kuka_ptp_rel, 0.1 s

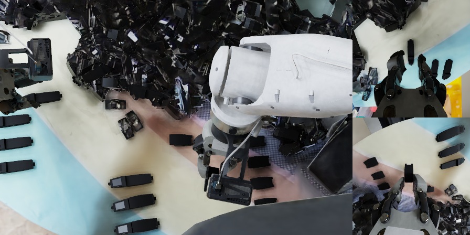R joints 20 -78 -48 -87 -84 -44 -34, 309 -42 51, -40 21 -89, 32 95 8, 22. L joints -7 -55 44 -53 46 -53 15, 502 273 45, 0 -43 -90, -100 0 0, 31. Camera 173 47 990, 25 -4 -97, -15 -99 0

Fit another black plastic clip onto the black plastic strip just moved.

R: PTP_REL {A1 1.00, A2 0.55, A3 -0.70, A4 -1.79, A5 6.19, A6 0.96, A7 4.84}
R: GRIP(0.0)
L: PTP_REL {A1 -0.24, A2 -0.09, A3 0.65, A4 -0.16, A5 -0.39, A6 0.22, A7 0.10}
L: GRIP(32.3)
